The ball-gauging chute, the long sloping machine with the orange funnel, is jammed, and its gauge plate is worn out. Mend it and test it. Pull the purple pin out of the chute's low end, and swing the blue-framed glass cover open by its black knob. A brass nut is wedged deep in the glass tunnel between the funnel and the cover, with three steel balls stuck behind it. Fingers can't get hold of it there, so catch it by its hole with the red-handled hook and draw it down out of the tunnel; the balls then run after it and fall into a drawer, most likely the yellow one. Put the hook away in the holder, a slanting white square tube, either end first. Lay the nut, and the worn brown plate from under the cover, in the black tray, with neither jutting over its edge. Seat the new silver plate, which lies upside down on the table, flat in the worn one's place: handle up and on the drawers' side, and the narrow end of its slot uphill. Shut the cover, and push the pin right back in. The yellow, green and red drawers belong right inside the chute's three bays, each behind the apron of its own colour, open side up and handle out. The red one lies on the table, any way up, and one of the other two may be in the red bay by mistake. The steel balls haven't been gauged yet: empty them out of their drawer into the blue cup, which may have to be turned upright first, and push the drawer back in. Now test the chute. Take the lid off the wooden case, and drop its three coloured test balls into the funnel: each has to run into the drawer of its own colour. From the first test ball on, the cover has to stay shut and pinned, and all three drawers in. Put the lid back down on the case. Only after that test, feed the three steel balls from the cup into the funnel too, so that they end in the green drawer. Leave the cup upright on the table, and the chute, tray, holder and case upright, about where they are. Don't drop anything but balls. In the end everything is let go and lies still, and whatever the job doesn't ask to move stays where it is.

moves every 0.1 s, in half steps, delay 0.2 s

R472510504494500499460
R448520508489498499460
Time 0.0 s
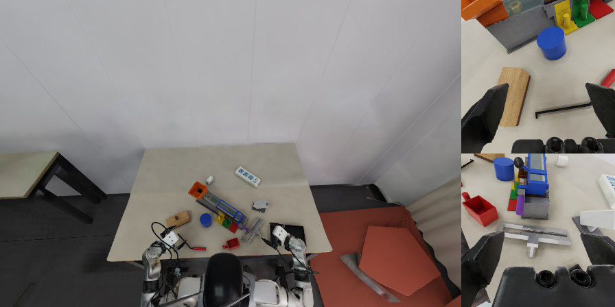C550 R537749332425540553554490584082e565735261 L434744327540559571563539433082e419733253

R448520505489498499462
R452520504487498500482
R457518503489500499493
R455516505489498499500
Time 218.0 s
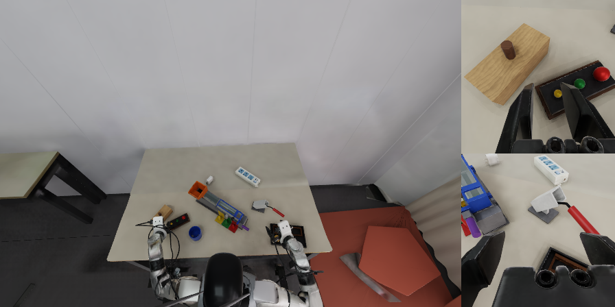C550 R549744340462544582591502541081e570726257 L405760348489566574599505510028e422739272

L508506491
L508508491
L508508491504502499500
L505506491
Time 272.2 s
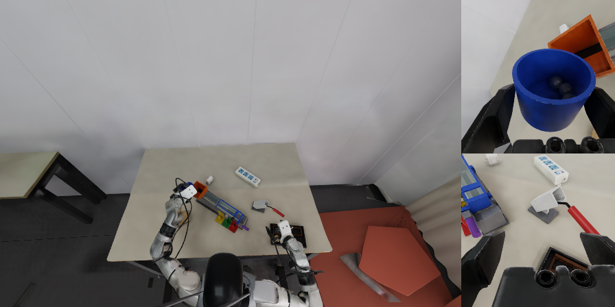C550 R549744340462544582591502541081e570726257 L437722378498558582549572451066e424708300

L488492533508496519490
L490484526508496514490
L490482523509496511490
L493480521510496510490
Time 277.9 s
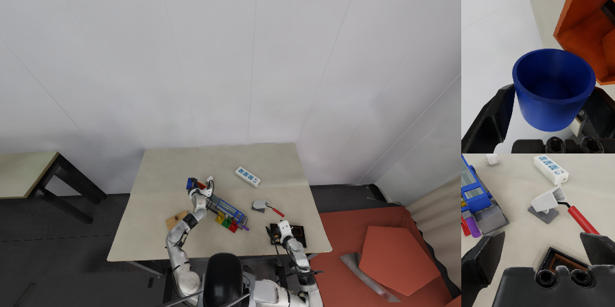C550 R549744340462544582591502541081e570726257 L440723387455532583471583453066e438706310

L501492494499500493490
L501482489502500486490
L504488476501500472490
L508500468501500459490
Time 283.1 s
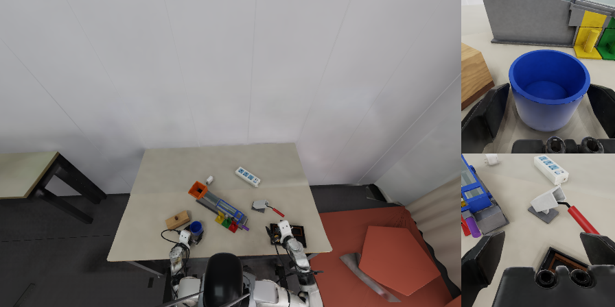C550 R549744340462544582591502541081e570726257 L448769342539532586591501458080e441753259

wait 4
L492488483
L484476470
L475464459
L474458457
L475450461
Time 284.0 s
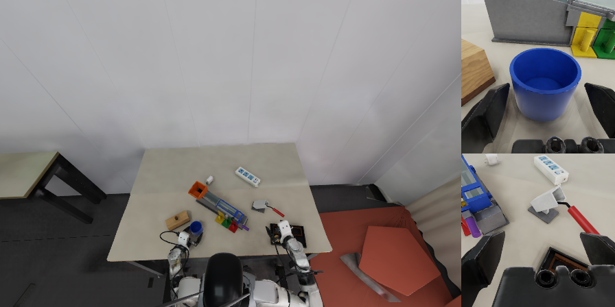C550 R549744340462544582591502541081e570726257 L446767338539533586591501458080e440752255

L478444466
L484444480
L489450489
L492468496
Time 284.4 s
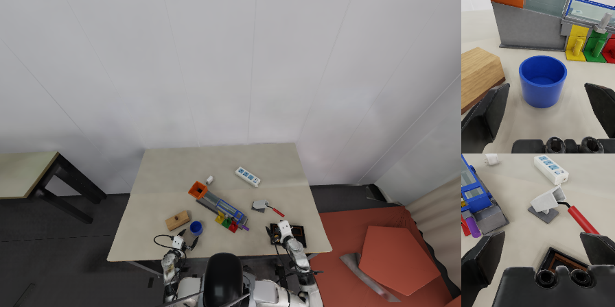C550 R549744340462544582591502541081e570726257 L443758332540532586591501458080e438750250

L493486498
L493498498
L493500498
L493500498
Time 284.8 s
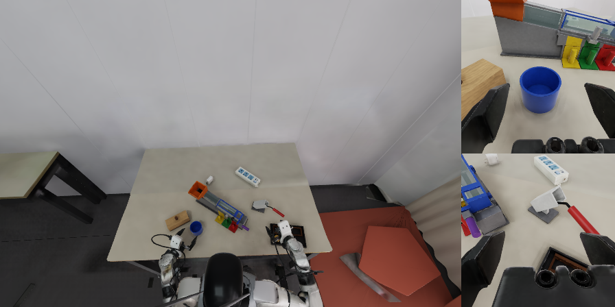C550 R549744340462544582591502541081e570726257 L443754332541531586590500457080e437749250

L493500498
L494500499
hold
hold
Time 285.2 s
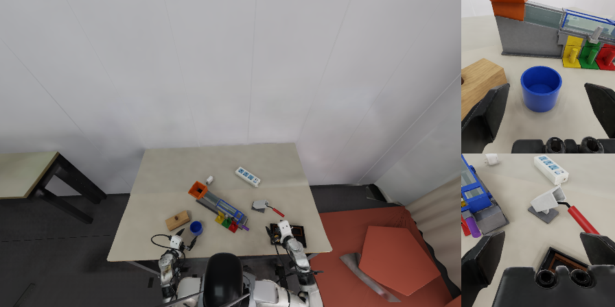C550 R549744340462544582591502541081e570726257 L443754331540532586591501458080e437749250

hold
hold
hold
hold
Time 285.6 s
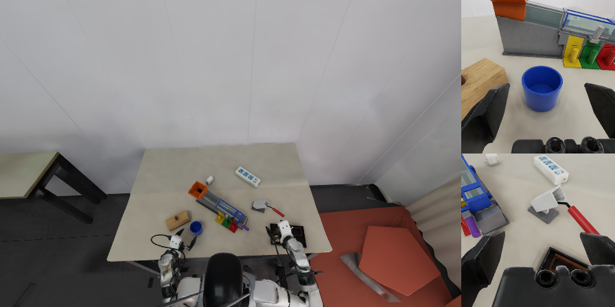C550 R549744340462544582591502541081e570726257 L443754331540532586591501458080e436748250

hold
hold
hold
hold
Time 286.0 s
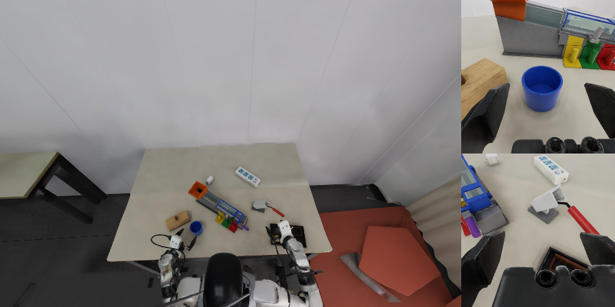C550 R549744340462544582591502541081e570726257 L443754331540532586591501458080e436748250

hold
hold
hold
hold
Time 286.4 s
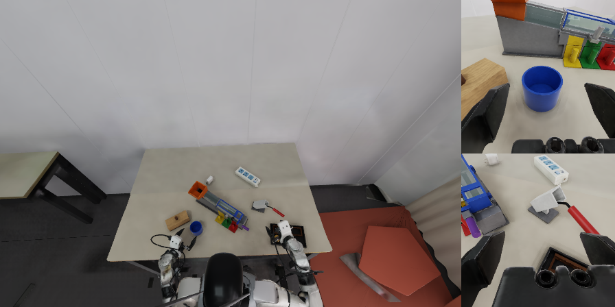C550 R549744340462544582591502541081e570726257 L443754331540532586591501458080e436748250

done
